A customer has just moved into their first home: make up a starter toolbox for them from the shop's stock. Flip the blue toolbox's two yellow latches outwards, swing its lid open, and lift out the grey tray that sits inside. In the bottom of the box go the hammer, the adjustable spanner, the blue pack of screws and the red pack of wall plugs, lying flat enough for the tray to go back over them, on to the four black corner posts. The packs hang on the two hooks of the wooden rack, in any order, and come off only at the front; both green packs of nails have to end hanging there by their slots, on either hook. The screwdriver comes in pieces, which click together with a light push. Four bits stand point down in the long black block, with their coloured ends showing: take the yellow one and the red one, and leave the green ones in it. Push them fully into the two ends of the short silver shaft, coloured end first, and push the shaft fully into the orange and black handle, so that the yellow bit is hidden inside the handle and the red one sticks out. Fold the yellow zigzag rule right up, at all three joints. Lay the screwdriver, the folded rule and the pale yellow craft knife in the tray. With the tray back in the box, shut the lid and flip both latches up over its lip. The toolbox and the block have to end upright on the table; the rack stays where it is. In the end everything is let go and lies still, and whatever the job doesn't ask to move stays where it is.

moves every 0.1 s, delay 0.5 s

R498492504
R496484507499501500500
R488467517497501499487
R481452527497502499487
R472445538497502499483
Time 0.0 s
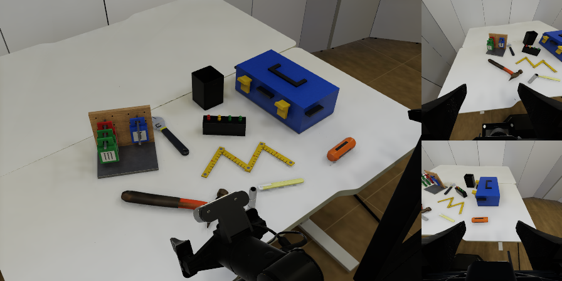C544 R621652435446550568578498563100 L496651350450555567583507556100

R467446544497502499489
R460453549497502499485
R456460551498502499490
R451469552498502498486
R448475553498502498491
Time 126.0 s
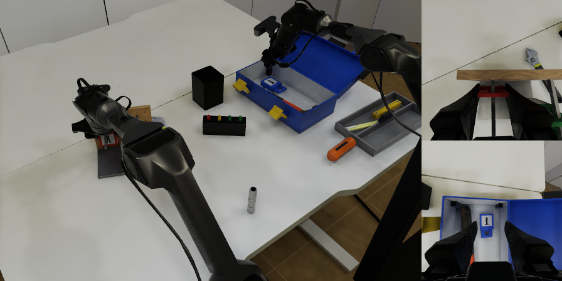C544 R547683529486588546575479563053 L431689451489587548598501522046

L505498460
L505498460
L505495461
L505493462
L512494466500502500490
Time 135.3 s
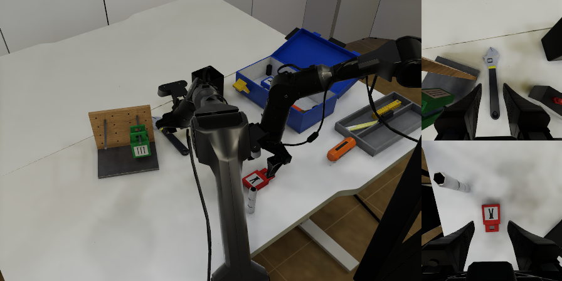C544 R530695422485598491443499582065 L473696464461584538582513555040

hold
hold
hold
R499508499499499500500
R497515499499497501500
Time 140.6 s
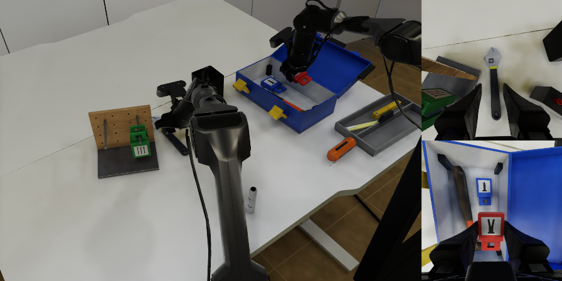C544 R563685513502595530576479561045 L472696464461584538582513556040

R500512500498500499490
R499527500497500498490
R498542499495499497490
R497547499494499497490
R498546499495499497490
R498536499496499498490
R497526499497500499490
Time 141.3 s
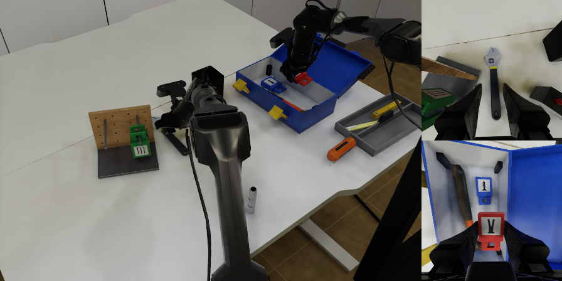C544 R563687512503596529576479561045 L472696464461584538582513556040

R498515499
R497508500
R497504500
R497503500
R497504500
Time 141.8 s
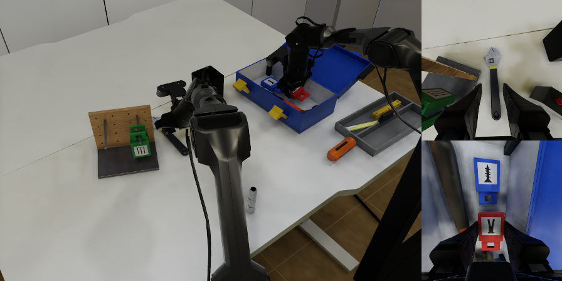C544 R563702512508597523574479563045 L472696464461584538582513556040

R497504500
R497503500500500501514
R498502500500500501508
R498501499500500501506
hold
hold
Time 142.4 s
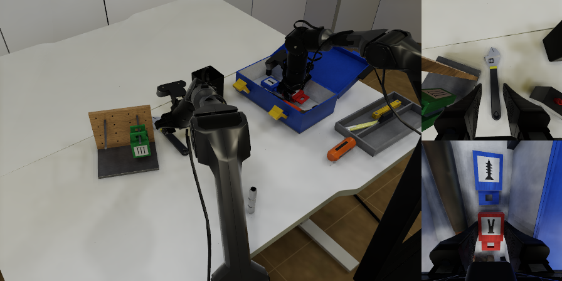C544 R563704512508597523575479563045 L472696464461584538582513556040

hold
hold
hold
hold
hold
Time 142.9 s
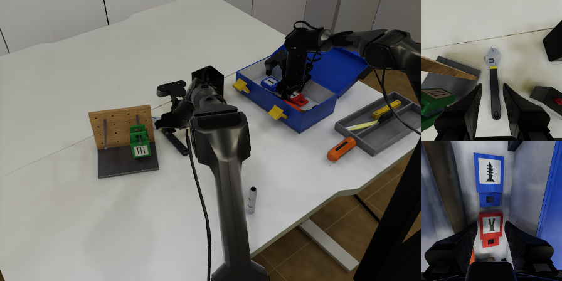C544 R563704512507597523575480563053 L472696464461584538582513556040

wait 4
R500491500501500501500 L498506504
R500481500502499502500 L496512507
R500462500504499503500 L493520512
R499445501507499505500 L490527515500501500500
R500447500506500505500 L488525513
R501456498505499503500 L487520510
R502476497 L490511505
R502488497 L492505502
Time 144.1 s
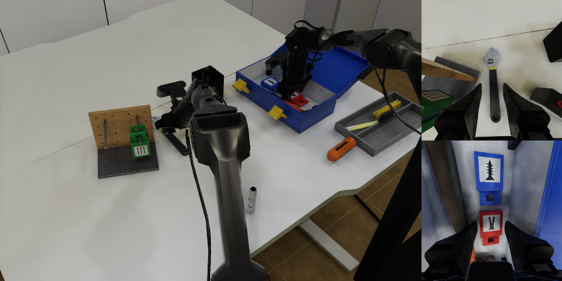C544 R563701512506597524575480563053 L472698466461584539582513555040

R502494498 L494502501
R502496498 L496501501
R502495499 L496501500
R502496499 L496502500
R501497499 L497502500500499500460
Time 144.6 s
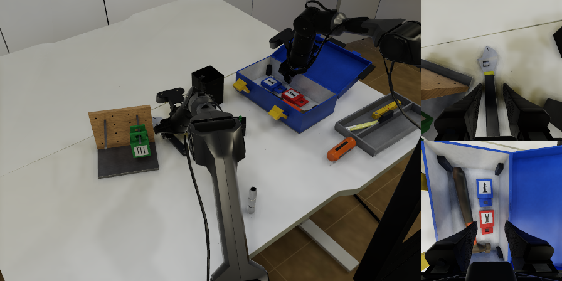C544 R562686513500595531577480561053 L470705470461584539583514554040

R500498500 L498502500500499500460
L499501500500499500474
L499501499500500500479
L500493499500500500479
L500485499500500500479
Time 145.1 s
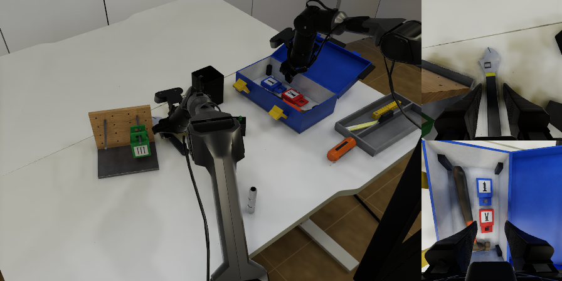C544 R563685512501595530576480561053 L469705470461583539583513554025

L515482488499499498490
L528480477499498497490
L547483467498497495490
L561486464499497495490
L568488464501498496490
L569489463501498496490
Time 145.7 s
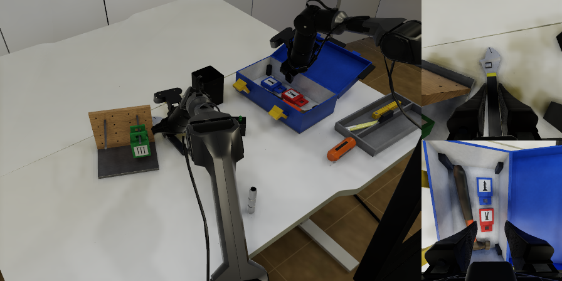C544 R563685512501595530576480562053 L469705469462584538583513554021

L569488464503498497490
L568488464503498498490
L569487466505498499490
L569486467506498499490
L567484472508497500490
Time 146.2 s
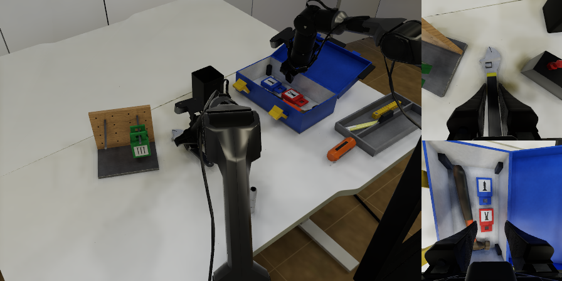C544 R563685512501595530576479562053 L491704453466589531581511557021

L564483475510497501490
L549484484510497501490
L534484491509497501490
L515485497506497501490
L503487499504498502490
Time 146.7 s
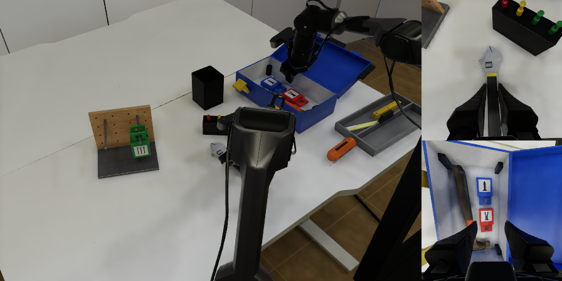C544 R563685512501595530576479562053 L520703438468589534580506559021

L498488500503498502490
L498488501502499502490
L498488501502500502490
L499488501502500502490
L500490501
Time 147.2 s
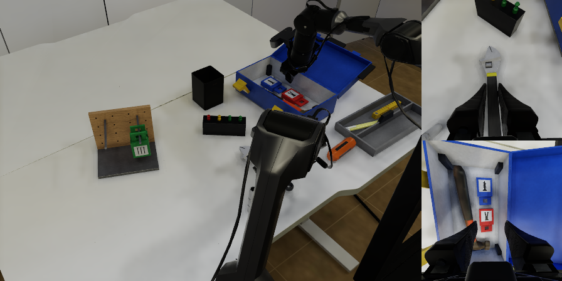C544 R563685512501595530576479562053 L534701434468586539579501562021

L500493501
L500496501
L500498501
hold
hold
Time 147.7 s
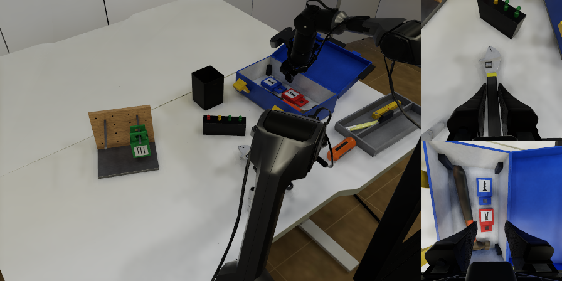C544 R563685512501595530576479562053 L534700434466585540578502563021

hold
L500507501
L499513501501499500490
L499519501
L500525500
L500523498
L500517497
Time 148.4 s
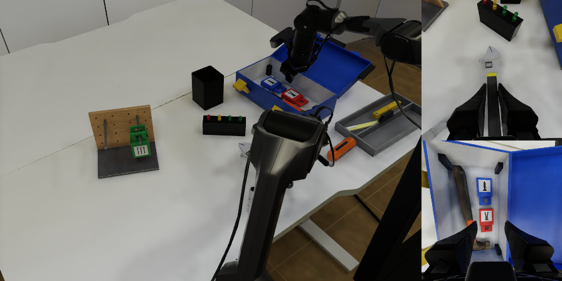C544 R563685512501595530576479562053 L534699434466585541578501563021

L500512496
L499510496
L499510496
L500510496
L499509497498501500514
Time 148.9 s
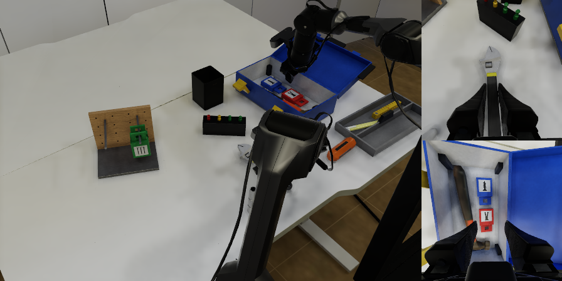C544 R563685512501595530576479562053 L534702436465583543577500564021

L499506498499500500508
L499503499499500500506
L499503499
L499503498
L499503498
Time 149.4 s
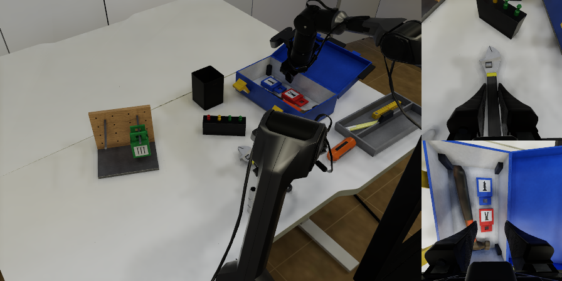C544 R563685512501595530576479562053 L534704435465584542578500563021

L499502499
L499502499
L499502499
hold
hold
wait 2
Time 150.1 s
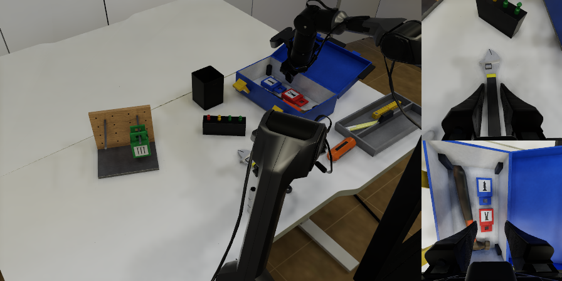C544 R563685512501595530576479562053 L533704435465584542578500563029

R495498494 L500492499
R489496488500501501500 L500483498
R477495472501501503500 L493463492499502500500
R467493459501502505500 L485444486497504502500
R461494447501501506500 L476435474494509503500
R459497442501501506500 L470436464490512503500
R462500439501501507495 L471443451487517502500
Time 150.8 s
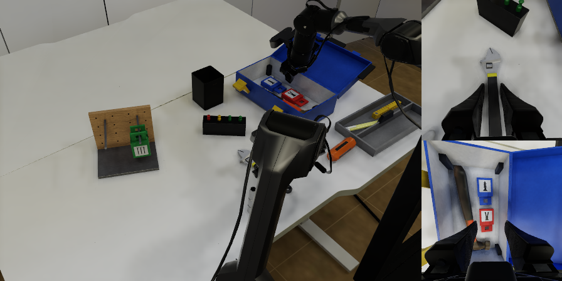C544 R561685511501595531576479562053 L534704434466585541578501563028

R465502437501501507495 L474449443485521501500
R469505435500500507500 L482459434485528498500
R472508434500500507500 L489466429486534496500
R477511432499500508500 L499478427490539494500
R481514432498499508500 L506487428493542492500
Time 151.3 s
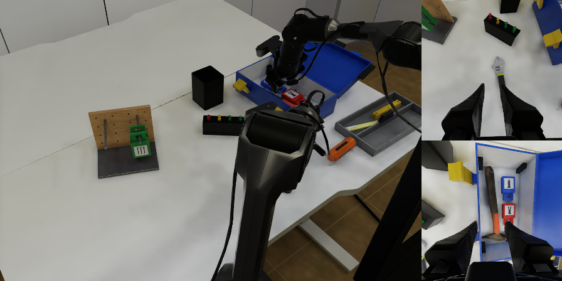C544 R546683491496595532577483561050 L526681425470588538585507551028

R486516432497499508495 L509495444497535493500
R489518431497498507495 L510499460500527495500
R494520434497498506500 L507500478501515497500
R497522437496498506500 L503499490501507498500
R500519453497499505500 L501498497
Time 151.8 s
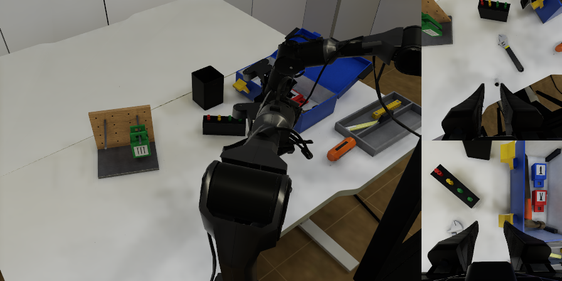C544 R535686463488594532577489562048 L522668397492595531600507507028

R501514466497499504500 L501497499
R501507484 L501497499
R501503493 L501497500
R501501498 L500498500
R502501499
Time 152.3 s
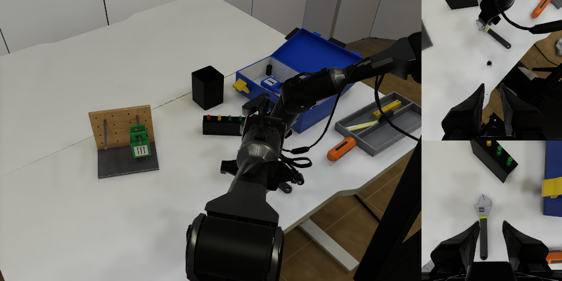C544 R533693438480594528576496565044 L525669387504595530599502483028

R502501499
hold
hold
hold
hold
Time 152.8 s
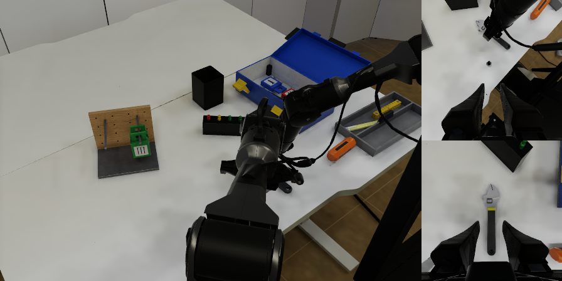C544 R533695432478594526575499566044 L525668387504595531599501483028

hold
R498507503
R496514506
R494524508
R494534511
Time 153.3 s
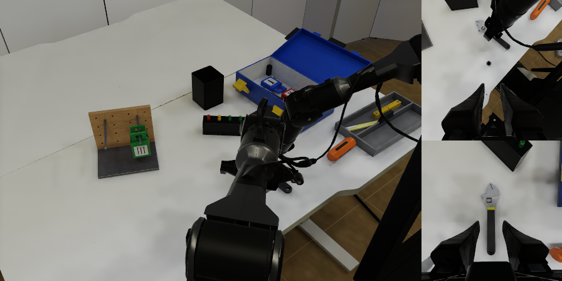C544 R533696432478594526575500566044 L525668387504595531599501483028

R495533511
R496528510
R498518507
R500511505
R500506504
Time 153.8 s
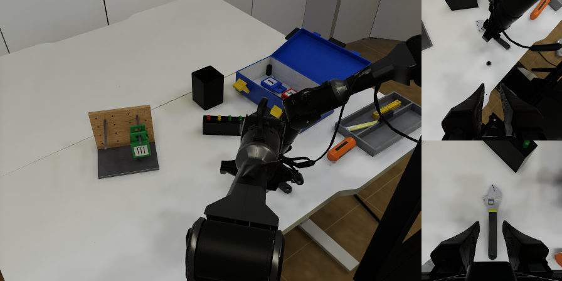C544 R531700433476593526575501566044 L525668387504595531599501483028

R500505504
R501506504
R501505503
R500504503500501499460
R500503502500500499460
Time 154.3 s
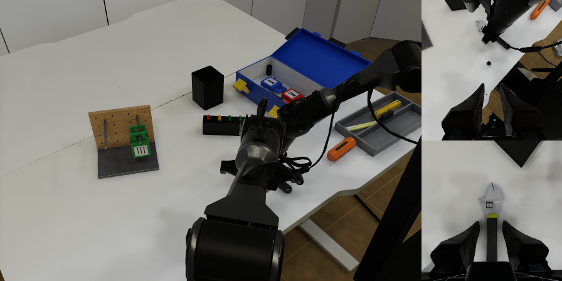C544 R530706435476594526575501566044 L525668387504595531599501483028

R499501501500500499471
R500500500500500499481
R501493501500500500481
R501486501500500500481
R506471511501501500490
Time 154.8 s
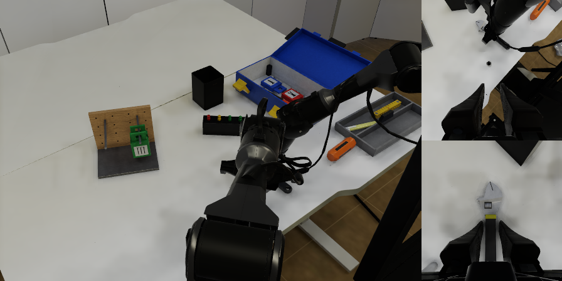C544 R530707436477594526575500566020 L525668387504595531599501483028

R510457521
R514448537501503500490
R515447548501503501490
R517452556500503501490
R519457559500503500490
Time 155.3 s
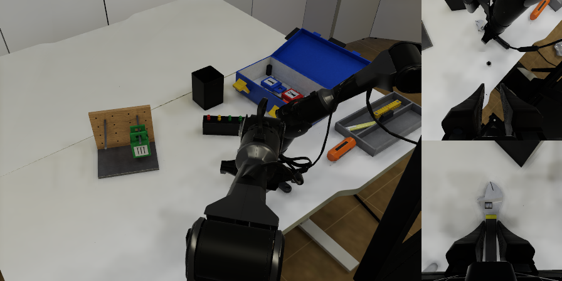C544 R531706437479594526575499566020 L525668387504595531599501483028

R520461561
R520464561500502501490
R520469562
R519472563500501502490
R519479564
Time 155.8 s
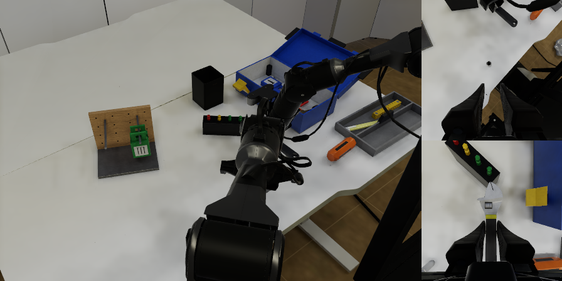C544 R538691457483595528579496561020 L525668387504595531599501483028

R519485564
R519493564500497502490
R518496564500496503490
R515500561501495504490
R513503558502494504490
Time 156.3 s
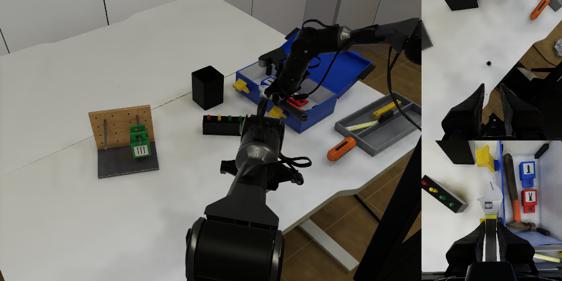C544 R547682484484595528581497558020 L525668387504595531599501483028

R507503543502495503490
R501501530502495503490
R496496514502496503490
R494491505502497503490
R493488501501498503490
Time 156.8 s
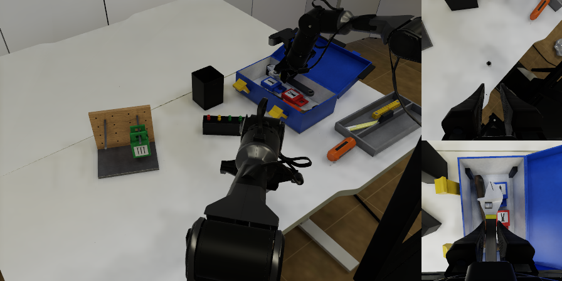C544 R556685511482595526580498560020 L525668387504595531599501483028

R493487501502499503490
R494487501502499503490
R494488500501499503490
R495489500501499503490
R496490500
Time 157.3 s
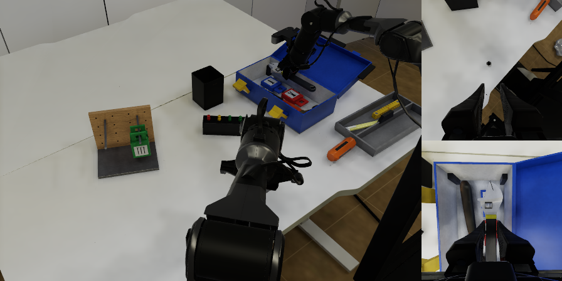C544 R558689518481595526577498563020 L525668387504595531599501483028

R498493500
R499495500
R499496500
R500498500
hold
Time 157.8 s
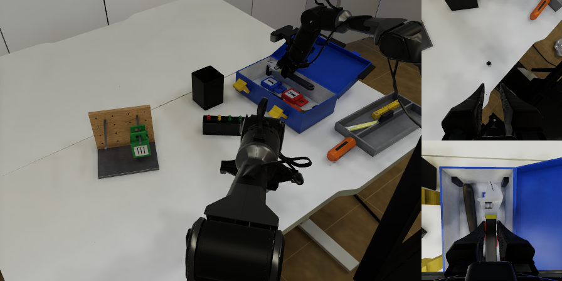C544 R557687518479594526577500564020 L525668387504595531599501483028

hold
hold
R499509500501500500490
R498518499502500500490
R497531499503500500490
